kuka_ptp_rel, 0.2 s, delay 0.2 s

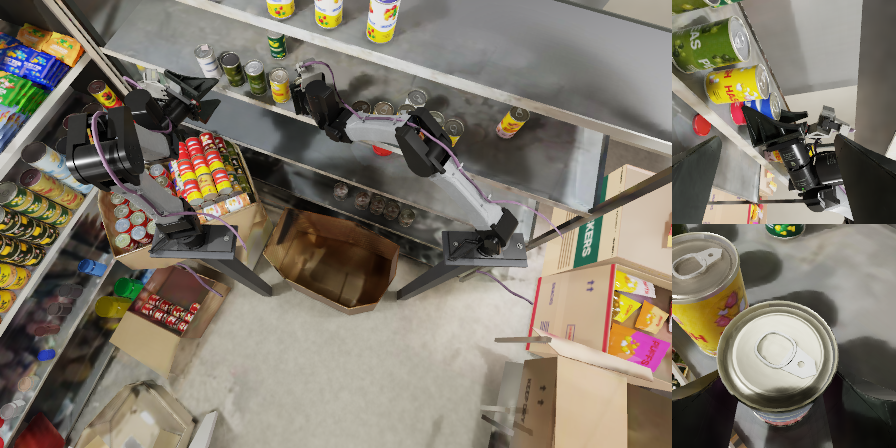R joints 54 155 119 21 27 6, 469 128 45, 87 44 -23, 45 -89 1, 57. L joints 16 91 24 62 43 -72, 372 357 154, 88 -47 -7, -6 -25 97, 86. Camera -248 24 881, 33 -1 -95, 2 -100 2

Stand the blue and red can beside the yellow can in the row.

R: PTP_REL {A1 0.19, A2 0.09, A3 0.22, A4 -0.10, A5 0.13, A6 0.09}
R: GRIP(23.2)
L: GRIP(87.0)
